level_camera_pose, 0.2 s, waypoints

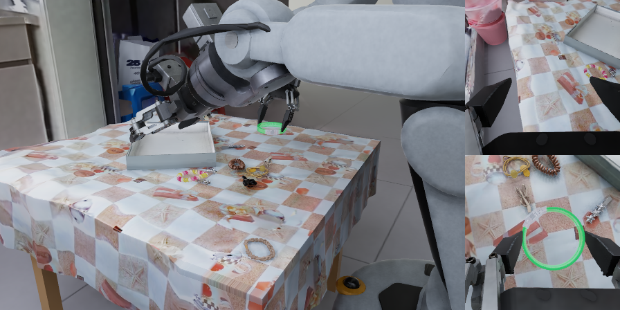R 104 309 1027, -32 88 -35, -73 0 68, 78. L -131 208 647, -55 58 59, 72 -2 69, 98. Camera 382, 0 36 93, 100 0 0
R526577507468588465427500568078 L467552412445558559572498569098

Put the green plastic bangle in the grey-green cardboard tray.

R525577507468588465427500568069
